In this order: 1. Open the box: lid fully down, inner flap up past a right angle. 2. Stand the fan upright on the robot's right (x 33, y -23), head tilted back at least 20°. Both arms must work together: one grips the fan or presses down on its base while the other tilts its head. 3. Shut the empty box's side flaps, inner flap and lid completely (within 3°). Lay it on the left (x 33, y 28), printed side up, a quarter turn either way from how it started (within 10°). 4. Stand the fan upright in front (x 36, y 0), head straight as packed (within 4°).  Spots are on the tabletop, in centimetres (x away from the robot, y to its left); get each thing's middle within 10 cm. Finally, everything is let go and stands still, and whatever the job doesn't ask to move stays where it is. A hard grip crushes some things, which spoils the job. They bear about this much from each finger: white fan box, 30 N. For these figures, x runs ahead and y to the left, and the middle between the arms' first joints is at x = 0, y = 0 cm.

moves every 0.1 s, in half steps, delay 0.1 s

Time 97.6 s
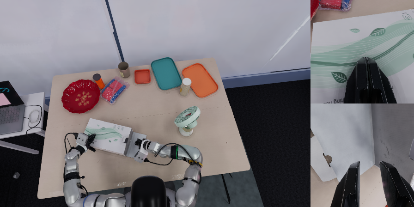C567 R474755294447582523424443530027e541709272 L413745306538549578590501456000e414709230

R551524489480490463511 L502512494
R554528493482492463508 L502512494
R538518496488496473505 L502512494
R522522497491500485500 L502512494
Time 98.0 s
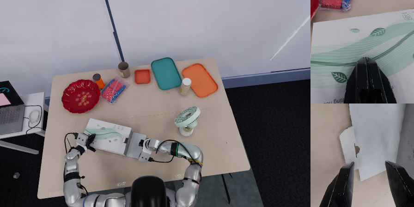C567 R481759291464593512411462526038e541706273 L413745306538549578590501456000e414709230

R514526501492504492500 L502512494
R512528503494504496500 L502512494
R512526505496504496500 L502512494
R510522505 L502512494
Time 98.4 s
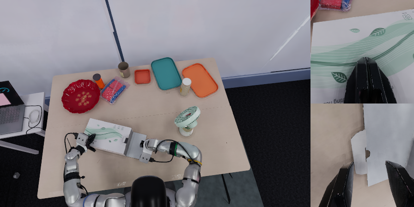C567 R482762291467594509410465527038e540707273 L413745306538549578590501456000e414709230

R510516507 L502512494
R510516507 L502512494
R508518506 L502512494
R508518506 L502512494
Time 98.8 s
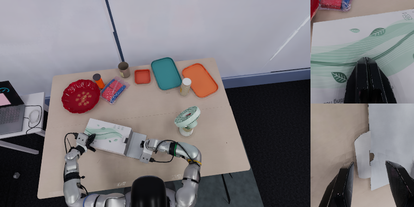C567 R482764291467594509410466527038e539707273 L413745306538549578590501456000e414709230

R508514506 L502510494
R510508507 L502512494
R510506505 L502512494
R510504505 L502512494
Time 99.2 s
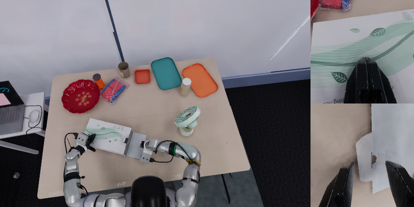C567 R482765291467594510410466527038e539708273 L413745306538549578590501456000e414709230

R508504504 L500512494
R508504504 L500512494
R506504504 L502512494
R506502502 L502512494
R504502502 L502510494
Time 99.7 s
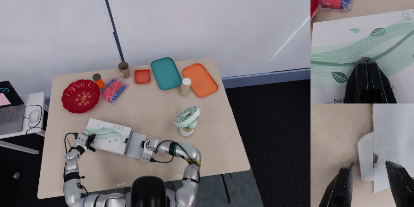C567 R483766291467594510410466528038e539708273 L413745306538549578590501456000e414709230

L502510494
L502512494
L500512494
R498500500 L500512494
R494498500498502498500 L502512494
R490498501 L502510494
R486498501 L502512494
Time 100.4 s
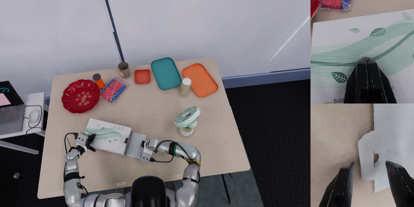C567 R482766292469594510410467528038e538708273 L413745306538549578590501456000e414709230

R484496501 L502512494
R484496501 L502512494
R488496499 L502512494
R490496499 L502512494
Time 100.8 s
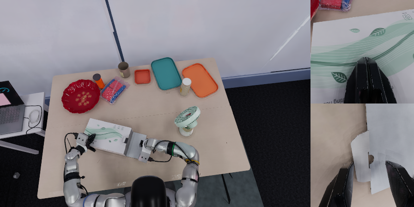C567 R481766292469595509410468529038e537709273 L413745306538549578590501456000e414709230

R492490500 L502512494
R492484500 L502512494
R492480500 L500510494
R492476500 L500512494
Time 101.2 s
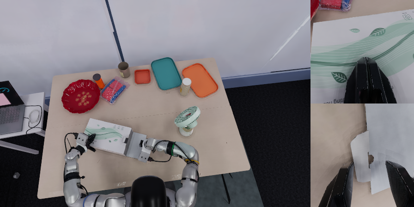C567 R481765292470595509410468530039e538708273 L413745306538549578590501456000e414709230

R500480498507498516500 L500512494
R506484496510498531500 L502512494
R506492496514498539500 L502510494
R496498496516496541500 L502510494
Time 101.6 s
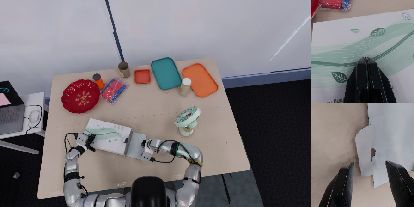C567 R484765292459590513415457531039e544709271 L413745306538549578590501456000e414709230

R488494497518494541500 L500512494
R484488499518494541500 L502512494
R482490497514494533500 L502512494
R480490499510496529500 L502512494
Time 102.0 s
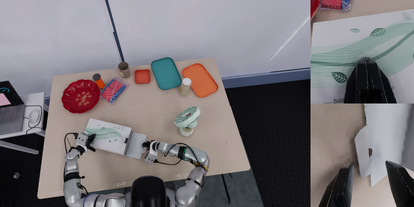C567 R482764292439576520428436526039e550712268 L413745306538549578590501456000e414709230

R482484497507496516500 L502512494
R486476501504498508500 L500512494
R482476503 L500512494
R476480505 L502510494
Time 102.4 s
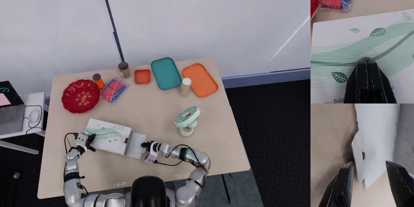C567 R480762292434572521432431523039e550714267 L413745306538549578590501456000e414709230

R470486504 L502510494
R472490506 L502510494
R478484507 L502512494
R484478507 L502512494
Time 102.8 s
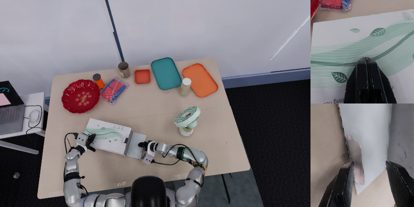C567 R477762292435573520431432523039e548714268 L413745306538549578590501456000e414709230

R480464507504500508500 L502512494
R476454507505500512500 L502512494
R470446506507498518500 L502512494
R466442506509498523500 L502512494
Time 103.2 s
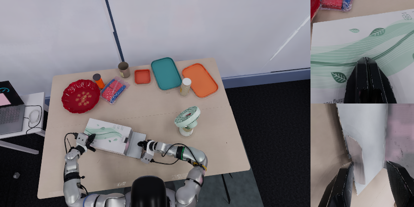C567 R476759294433571522433430523039e548713269 L413745306537549579590501457000e414709230

R470452502507496520500 L504512494
R474464500505496516500 L504512492
R480474497503496510500 L506512492
R482478497504496508500 L506512492
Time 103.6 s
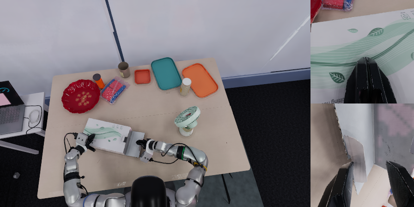C567 R474756294431568523436427523039e548712269 L413745306537549579590501457000e414709230

R482478497504498508500 L506512492
R482478497502496508500 L506512492
R482480497502496508500 L506512492
R482480497502496508500 L506512492
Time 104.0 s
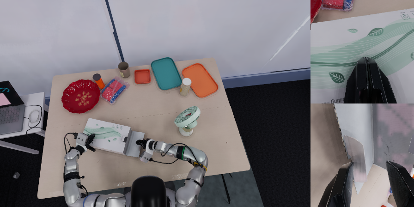C567 R474755295430568523436426522039e548712269 L413745306537549579590501457000e414709230

R488486499502498506500 L506512492
R490490497 L506512492
R492492498 L506512492
R492494498 L506512492
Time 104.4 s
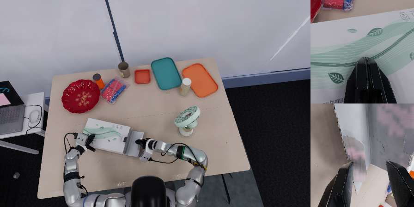C567 R473754295429567524437425522039e548712269 L413745306537549579590501457000e414709230

R494494498 L506512492
R512482499504508508513 L506512492
R530470502505520512513 L506512492
R534486500507516520526 L506512492
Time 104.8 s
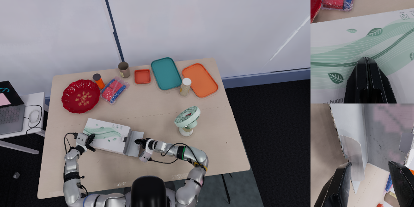C567 R475751294427563527442422523051e550713267 L413745306537549579590501457000e414709230

R528510502510510527519 L506512492
R492524504513502523510 L506512492
R465526508511498515500 L506512492
R453506511511500513500 L506512492
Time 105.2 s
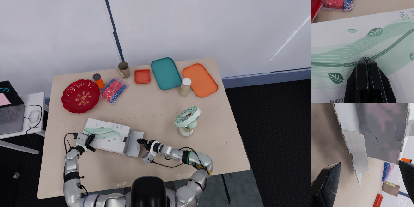C567 R473753295419549533456413521069e553716264 L413745306537549579590501457000e414709230

R461488514509502515500 L506512492
R463466512511502519500 L506512492
R459452512511502521500 L506512492
R458460504511502519500 L506512494
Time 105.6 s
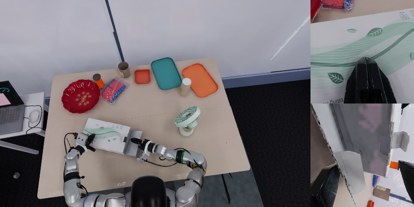C567 R464747296414536536468407517069e546720266 L413745306537549579590501457000e414709230

R460472498509502513500 L506512494
R468484494508500508500 L506512492
R484494497506500504500 L506512492
R486498497 L506510494
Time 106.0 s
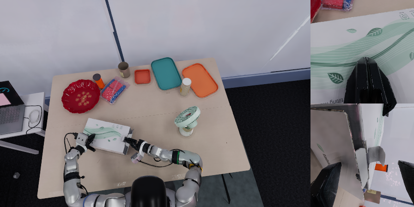C567 R458744295412529537474404514069e542722267 L413745306537549579590501457000e414709230

R486502495 L506512494
R486506493 L506512492
R486506491 L506512492
R490508493 L506510494
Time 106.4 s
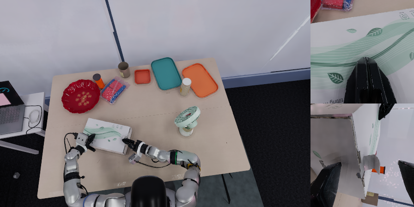C567 R456743294411528537475404513069e541722267 L413745306537549579590501457000e414709230

R488508493 L506510494
R488508495 L506512492
R492508498 L506512492
R492504496 L506512492
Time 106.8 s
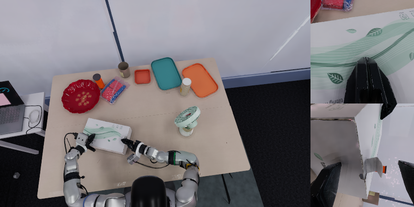C567 R455745295412529538474404514069e539723267 L413745306537549579590502457000e414709230

R494502494 L506512492
R494502494 L506512492
R496502494 L506512492
R496500494 L506512492
R496500494 L506512492
R496500494 L506512492
R496500494 L506512492
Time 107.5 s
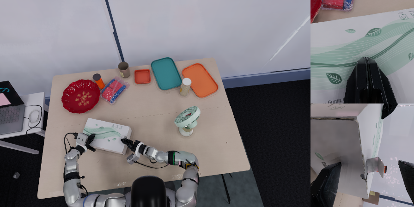C567 R454745295413530539474404513069e539723267 L413745306537549579590502457000e414709230

R496500494 L506512492
R496500494 L506512492
R525494485500500502500 L506512492
R552486475498502504500 L506512492
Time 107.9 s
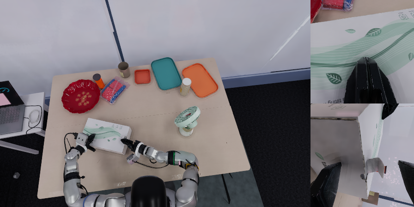C567 R456744293412529538474404513069e543723266 L413745306537549579590502457000e414709230

R570480466496502506500 L506512492
R571484478489508509500 L517484489498504500514
R565488486483510515500 L527454486500508500507
R561492490479512517500 L535428488504508498500
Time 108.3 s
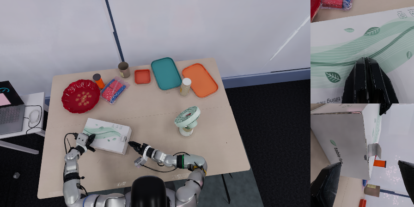C567 R467742290413527540478404518069e551722262 L414745303538553576589501455008e414707228

R564496494475514519500 L554420501520516497506
R568498494473516520500 L573418512536524500509
R552500497477512519500 L565436512534522500505
R552500495477514519505 L565436512536522502511
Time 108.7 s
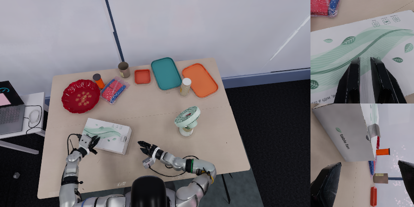C567 R478742290414524545491406532069e560721255 L424738301546547575584504446013e413702224

R558500495473516520505 L572438510538524502511
R554504497477514515500 L560446508532522502506
R552500497477512519500 L564450506532522504511
R558502495475514521500 L568450502534524504511
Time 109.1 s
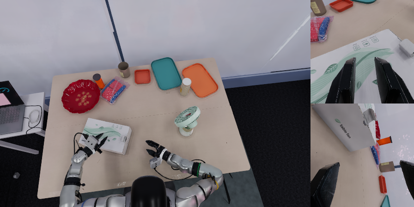C567 R486741289415520548503410543074e566718249 L433732302554537576578513438027e413703223

R556508499475514515500 L560456502530522502506
R556506499475514517500 L562454502530522502511
R562506500473516518500 L570452502534524504511
R558508499475516515500 L562458500528522502506
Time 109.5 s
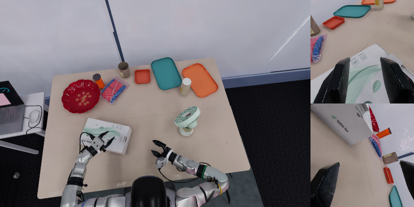C567 R497742289417519553515417554074e570714244 L444727302563526573569524432043e413705224

R556504499475516517505 L564458498530524504511
R564506498473518518505e516478467 L570456496532526504511
R558510499475516515500e514482471 L560460496528522502506
R558504503477516519500 L562462494528522502511
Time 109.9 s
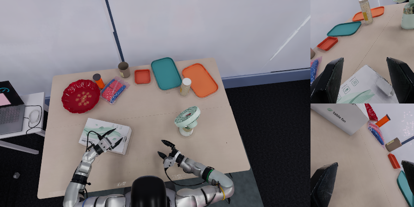C567 R506743288420517558530428563078e573710239 L456723302573517566558536427056e414709227

R566504506477518519500 L570458494532524502511
R562510504477516515500 L562460496528522502506
R566510508477518519500 L534474496518512501500
R574512508475520523500 L512482497508506500500
